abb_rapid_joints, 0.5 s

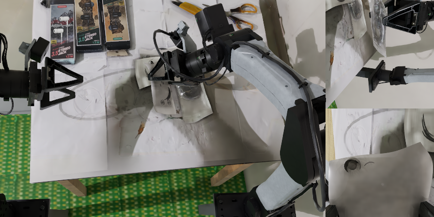R joints 20 104 72 -41 -44 18, 317 -72 122, -4 72 -69, 15 -68 -72, 68. L joints -5 83 50 -33 69 -24, 266 131 187, 7 -94 -33, -1 -33 94, 98. Camera 2 -5 849, 31 -9 -95, -3 -100 8
T_ROB_R: MoveAbsJ [19.9,103.6,71.6,-40.9,-43.8,17.5], vmax, fine, tool0;
T_ROB_R: g_MoveTo 67.7;
T_ROB_L: MoveAbsJ [-4.7,82.5,49.8,-32.8,68.8,-23.9], vmax, fine, tool0;
T_ROB_L: g_MoveTo 98.2;

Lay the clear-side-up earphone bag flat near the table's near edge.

T_ROB_R: MoveAbsJ [22.8,103.9,43.7,24.5,-68.0,69.7], vmax, fine, tool0;
T_ROB_R: g_MoveTo 62.9;
T_ROB_L: MoveAbsJ [-13.8,94.2,29.2,41.0,76.0,-80.2], vmax, fine, tool0;
